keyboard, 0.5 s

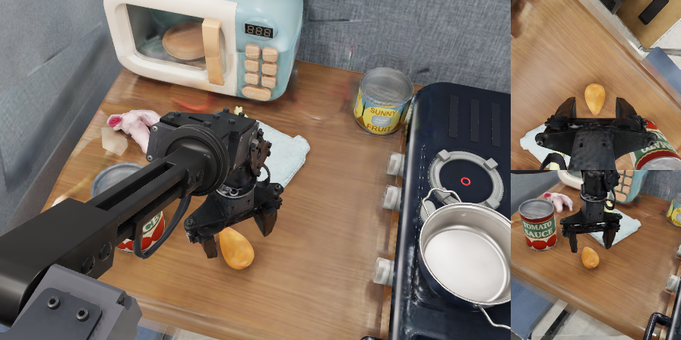R -19 514 281, -1 100 0, -90 -1 -44, 52. Camera 576, 0 82 57, 100 0 0

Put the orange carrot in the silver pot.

> d1 f11 z2
